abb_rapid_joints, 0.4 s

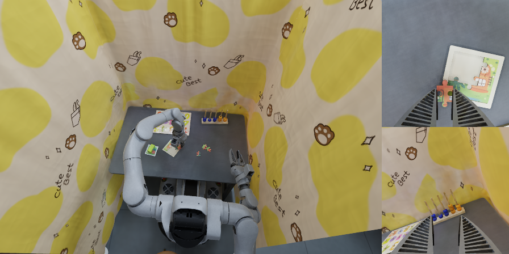R joints -141 -3 23 -153 44 -24 7, 426 -262 212, 97 16 -17, 7 -91 -41, 47. L joints -16 18 128 -64 26 -58 -34, 530 111 36, 0 0 -100, 31 95 0, 26. Camera -159 3 1384, 54 2 -84, 8 -100 2
T_ROB_R: MoveAbsJ [-141.0,-3.0,22.8,-153.4,43.8,-23.7,7.5], vmax, fine, tool0;
T_ROB_R: g_MoveTo 47.0;
T_ROB_L: MoveAbsJ [-15.7,17.6,127.5,-64.1,25.7,-58.2,-34.2], vmax, fine, tool0;
T_ROB_L: g_MoveTo 25.6;

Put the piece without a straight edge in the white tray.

T_ROB_R: g_MoveTo 47.3;
T_ROB_L: MoveAbsJ [-16.1,25.3,125.5,-70.1,50.7,-63.7,-16.5], vmax, fine, tool0;
T_ROB_L: g_MoveTo 21.8;
